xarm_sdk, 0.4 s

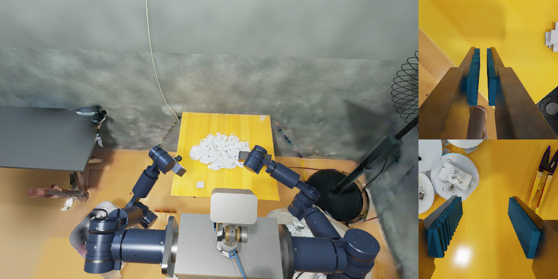R 530 -152 87, 33 -1 -95, -8 -100 -1, 40. L 470 242 97, 26 -22 -94, -66 -75 0, 6. Camera -151 49 1312, 56 3 -83, 5 -100 0
right.set_servo_cartesian([529.9, -152.4, 87.3, -179.1, -19.1, -5.0])
right.set_gripper_position(369)
left.set_servo_cartesian([470.5, 242.2, 96.6, -179.8, -19.9, -41.5])
left.set_gripper_position(60)

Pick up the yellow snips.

right.set_servo_cartesian([569.4, -240.0, 76.5, -180.0, -17.8, -21.5])
right.set_gripper_position(366)
left.set_servo_cartesian([469.1, 239.1, 96.1, -179.8, -20.0, -41.6])
left.set_gripper_position(61)
